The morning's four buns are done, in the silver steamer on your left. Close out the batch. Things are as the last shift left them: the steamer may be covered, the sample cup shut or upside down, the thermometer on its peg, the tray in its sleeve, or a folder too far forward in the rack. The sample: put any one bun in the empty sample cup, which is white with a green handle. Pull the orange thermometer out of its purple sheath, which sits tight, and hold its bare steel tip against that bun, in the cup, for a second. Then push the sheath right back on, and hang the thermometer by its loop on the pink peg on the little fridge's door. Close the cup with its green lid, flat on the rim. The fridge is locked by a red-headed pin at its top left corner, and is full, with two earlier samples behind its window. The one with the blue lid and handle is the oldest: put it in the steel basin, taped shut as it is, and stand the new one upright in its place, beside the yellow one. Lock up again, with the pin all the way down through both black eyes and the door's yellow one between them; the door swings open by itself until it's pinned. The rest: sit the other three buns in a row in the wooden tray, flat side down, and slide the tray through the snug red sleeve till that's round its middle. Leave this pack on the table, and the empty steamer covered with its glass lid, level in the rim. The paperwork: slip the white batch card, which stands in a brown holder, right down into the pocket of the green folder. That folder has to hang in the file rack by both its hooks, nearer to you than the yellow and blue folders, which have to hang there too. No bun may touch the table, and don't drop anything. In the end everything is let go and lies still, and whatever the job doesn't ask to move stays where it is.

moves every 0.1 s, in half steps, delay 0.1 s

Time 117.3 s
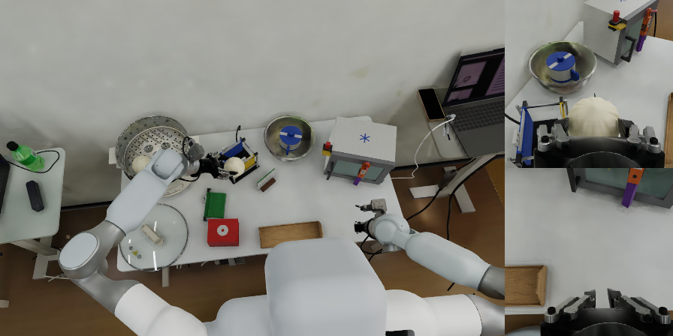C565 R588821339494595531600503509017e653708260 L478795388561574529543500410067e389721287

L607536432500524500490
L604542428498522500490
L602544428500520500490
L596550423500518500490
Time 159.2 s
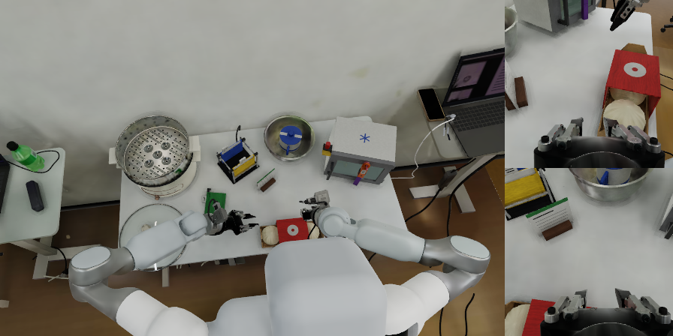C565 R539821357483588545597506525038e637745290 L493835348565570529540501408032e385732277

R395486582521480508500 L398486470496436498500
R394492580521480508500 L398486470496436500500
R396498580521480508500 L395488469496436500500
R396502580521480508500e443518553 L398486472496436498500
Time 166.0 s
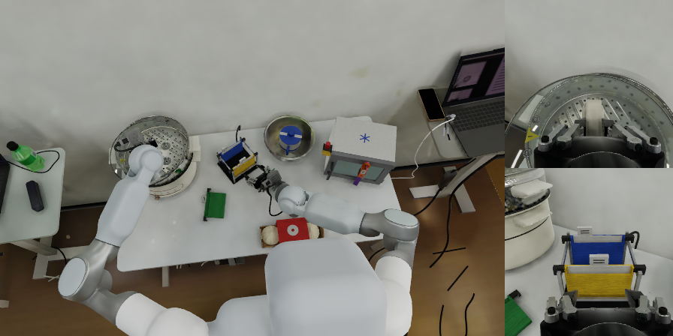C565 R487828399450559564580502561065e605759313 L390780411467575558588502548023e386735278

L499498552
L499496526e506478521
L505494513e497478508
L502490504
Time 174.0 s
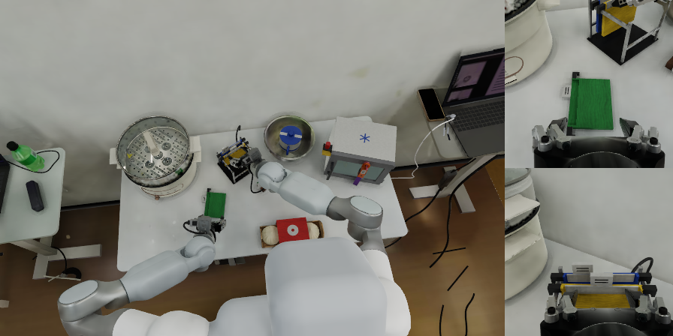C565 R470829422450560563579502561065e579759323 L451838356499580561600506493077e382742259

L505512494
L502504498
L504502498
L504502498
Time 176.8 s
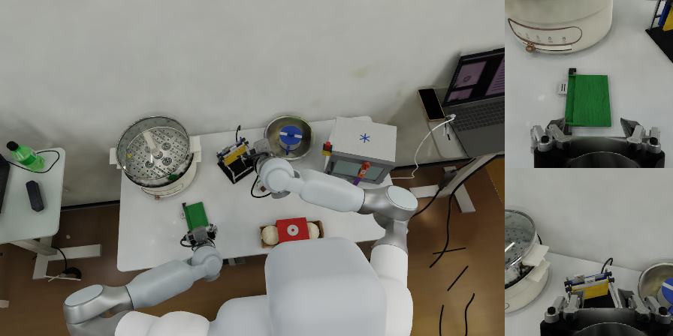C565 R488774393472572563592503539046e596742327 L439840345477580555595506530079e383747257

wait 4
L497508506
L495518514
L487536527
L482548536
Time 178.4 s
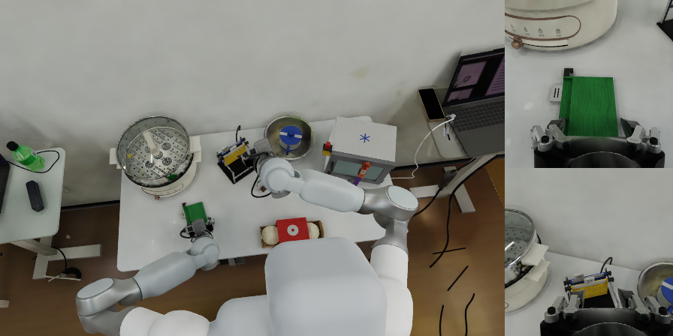C565 R488774393472573563592502538046e596742327 L434854356477580556595506531074e387752262

L498502502500500500460
L498502500500500500460
L498502500500500500460
L498500500500500500460
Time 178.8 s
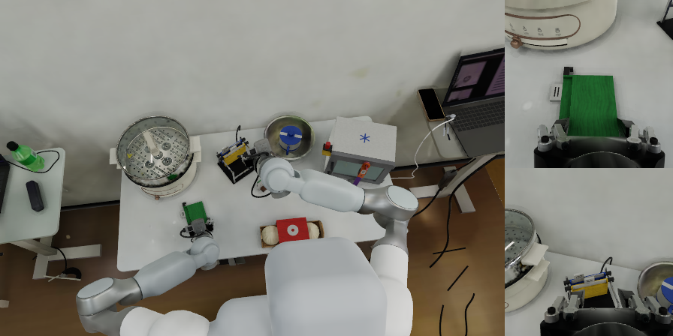C565 R488774393472573563592502538046e596742327 L434854356477580555595506531068e387752262

L498500498
hold
L500482498
L500464500
L513436515509510509490
L523416528517522516490
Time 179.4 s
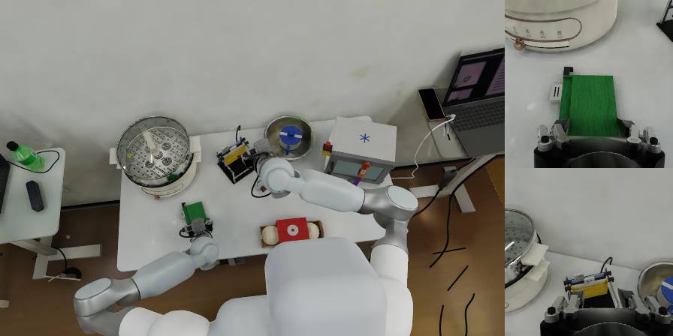C565 R488774393472573563592502538046e596742327 L434850356476579556595508529068e386751262

L543428536524536524490
L547438549533544535490
L558452546530548539490e511516509
L556452546530546541490e509512509
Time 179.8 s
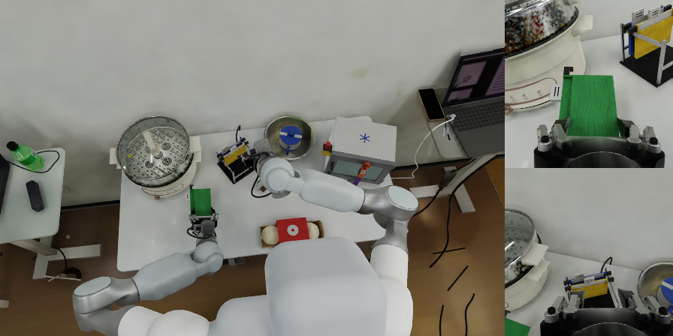C565 R488774393472573563592502538046e596742327 L442835365479561577597525506068e386749263

L550450547528542543490
L552454547526544545490
L553446554527542547490
L549448553529538551490
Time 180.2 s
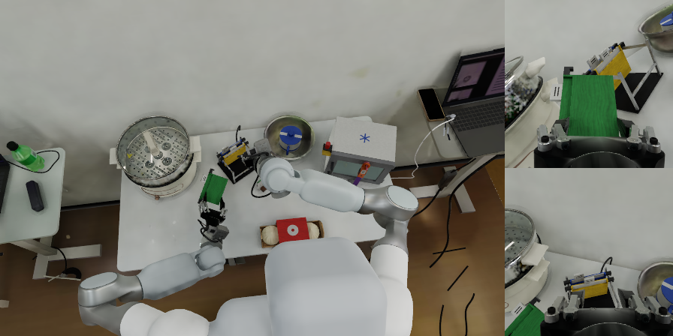C565 R488774393472573563592502538046e596742327 L453824375492538592581556484068e388750267

L553446554529538551490
L549446553527534553490
L549444555529532555490e511488535
L553442557531530555490e512488537
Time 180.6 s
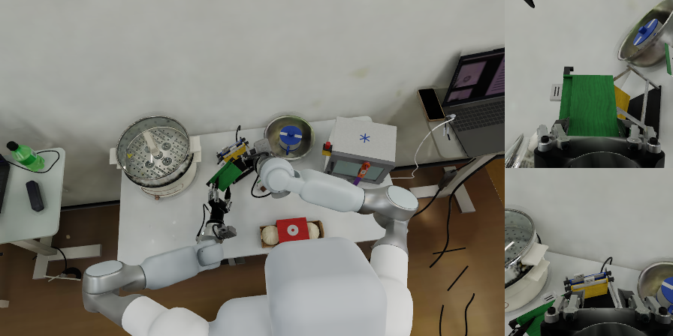C565 R488774393472573563592502538046e596742327 L464813386507518598547586481068e390747275

L547444557531526555490
L551442555531526555490
L538454542524518541490
L525468531518512526490
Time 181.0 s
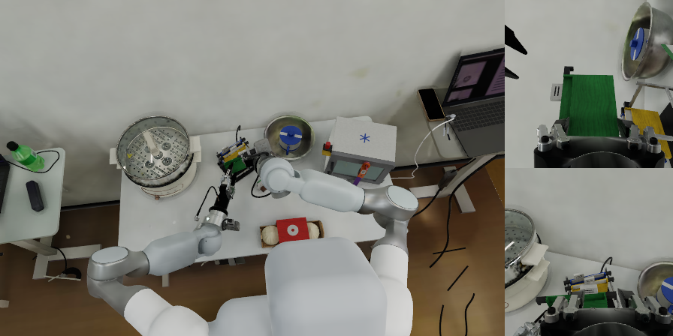C565 R488774393472573563592502538046e596742327 L474802396522503597508600495068e393743284

L515484516507506513490
L503492506
L504494500
L504496498
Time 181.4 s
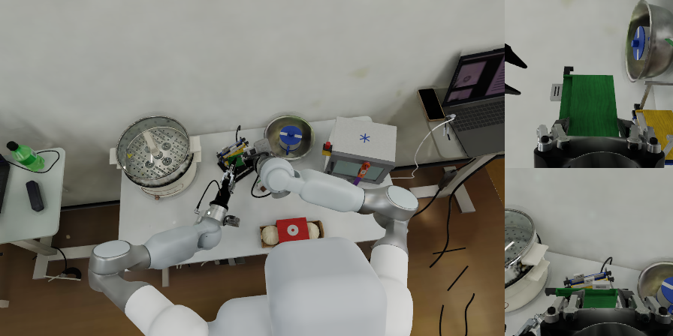C565 R488774393472573563592502538046e596742327 L476799399526501597499600499068e394741287

L502496500
L502496500
L502496500
L502496500
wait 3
R497512510498502500500
R494524518496504498500
R489542529495504493500e480474518
R484550535495504493500e474464522
R492534535498504496500
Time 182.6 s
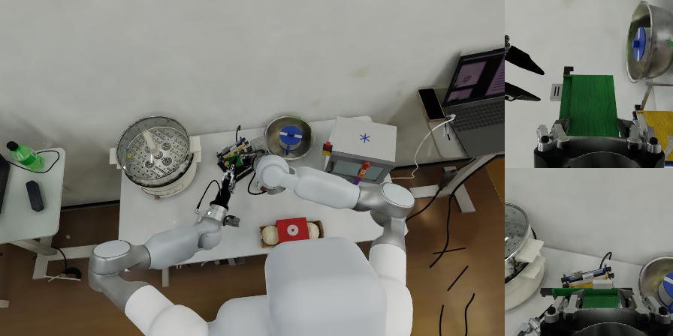C565 R487780396474575561593502537046e594741328 L477799399526501597499600499068e394741287

R491522525
R495510514e499466512
R498504504e505452513
R505492509504500496460
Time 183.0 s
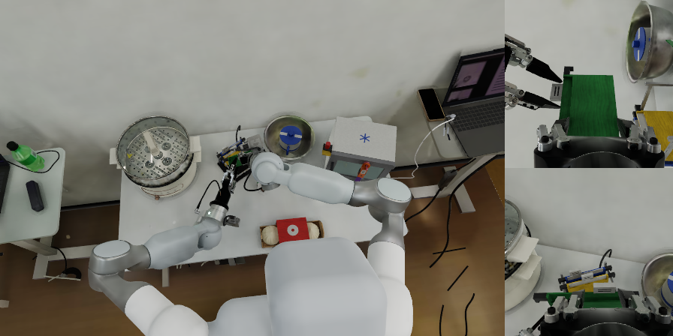C565 R485786400476576560594502535046e591736331 L477799399526501597499600499068e394741287

R505494509502500498460
R502498504500500500466e504478504
R502498502500500500472e504480504
R502496502502500500472
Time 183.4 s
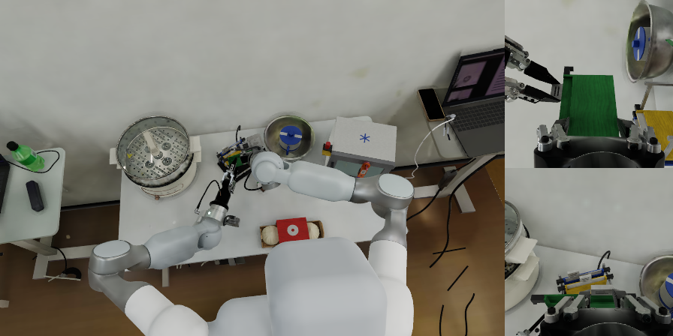C565 R485786401476576560594501535029e592732332 L476799399526501597499600499068e394741287

R502498502502500500472
hold
hold
hold
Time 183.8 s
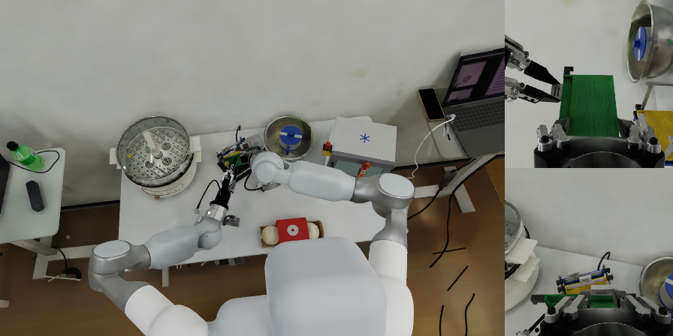C565 R485785401476576561593501536029e592731332 L476799399526501597499600500068e394741287

hold
hold
hold
L500500498500500500515
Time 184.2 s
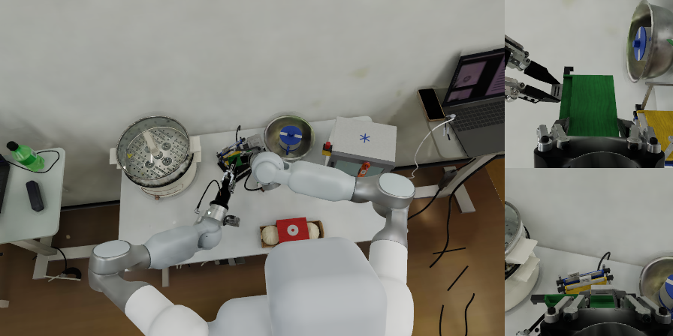C565 R485785401476576561593501536029e592731332 L476799399526501597499600500068e394741287

L500500498500500500515
L496500481500500500513
R496502498e499468508 L485504466
R496502496e499462508 L472506437500502504500
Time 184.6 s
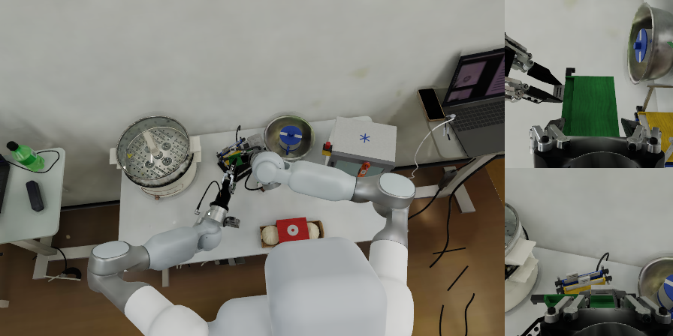C565 R485786401476576561594501535029e592730332 L476798397526500596499600500081e393740285

R500496500 L466502416501504506500
L462500438505516529500
R498502496 L469496467507530551500e458432458
R506514497500492500490 L457484492512532559500e462424458
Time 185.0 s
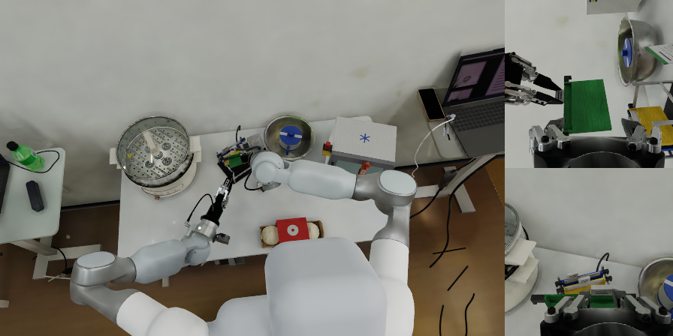C565 R485785402477575561594500535029e593726333 L472799384537502593484599504081e386734277

R513524495500486502490e535478491 L456482494512532559500
R539554496502474504490e571486475 L458486496512532559500
R553574497506464505490 L454482499512532558500
R564574498502474502490 L454482497512534558500
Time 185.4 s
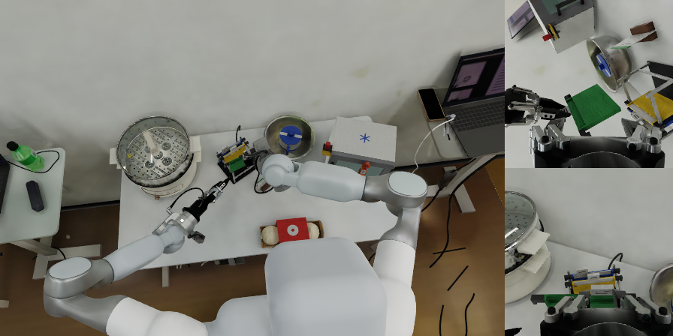C565 R486791400463573558586503551029e600725330 L466796380557516581447582521081e380719270

R551558497500484500490 L454480499514532560500
R524526498500492500490 L456480502514532560500e488466463
R512512499 L460478500514532558500e491474467
R504502502e499474506 L457474504515532556500
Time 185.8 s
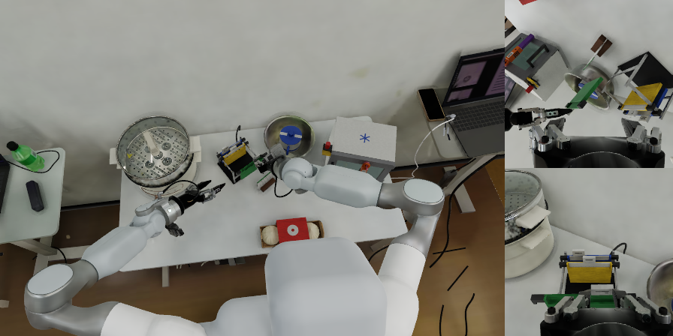C565 R494800399457572554580503560029e610726325 L460795377566537566426551545081e377709263

Re497470506 L462474500515534556500
R502498504 L460476500515534556500
L462478498513532556500
L478480500510524539500
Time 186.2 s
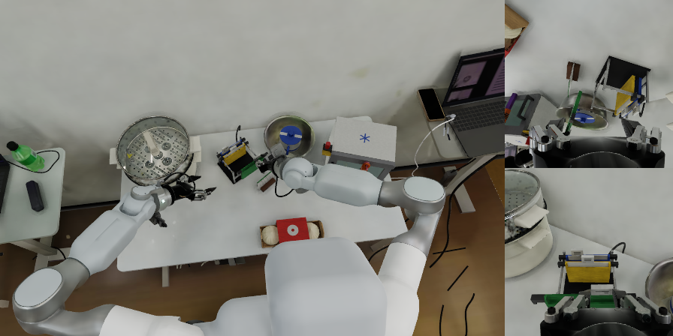C565 R495800399457573554580503560029e610723326 L451793375560559553427513567081e377703261

L492482499508518525500e500494498
Re498480504 L494496497503508512500e498502498
Re498482504 L502492504
hold
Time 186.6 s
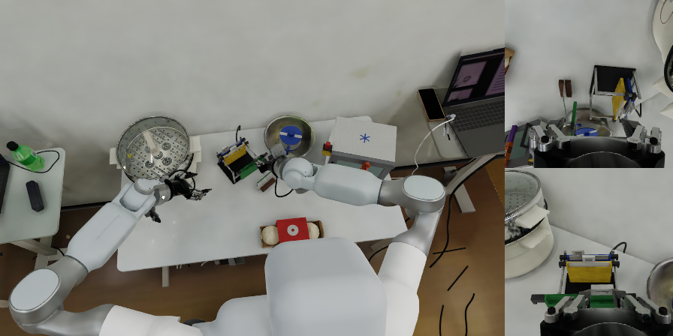C565 R494800399457572554580503560029e609722326 L449791375555567550434499575081e377701261

hold
hold
hold
hold
hold
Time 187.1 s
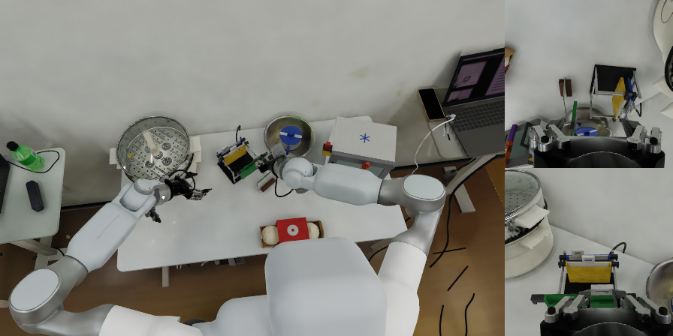C565 R494800399457572554580503560029e609721327 L450791375555567550434499575081e377701261

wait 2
R491500511
R482502524
R465504547
R453504564502500502490
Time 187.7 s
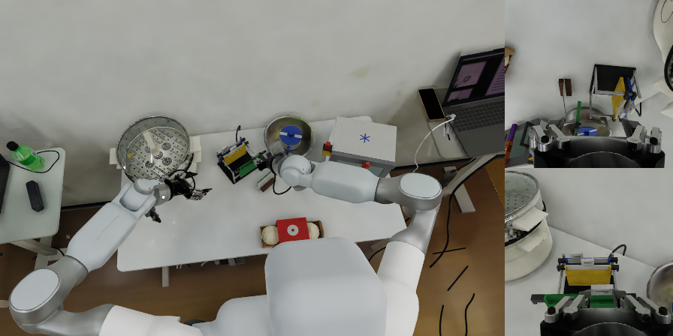C565 R492801403457573554580503560029e606721328 L450791375555567550434499575081e377701261

R445502571
R443506569
R453514552
R464522537
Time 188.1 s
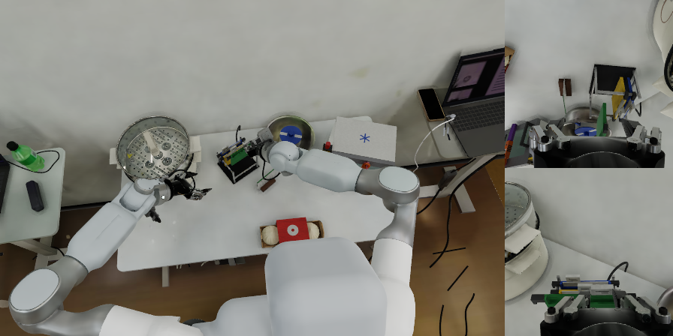C565 R483801417456571554580504560029e594722333 L449791375555567550434499575081e377701261

R482534516
R494538503
R498548496
R500554496
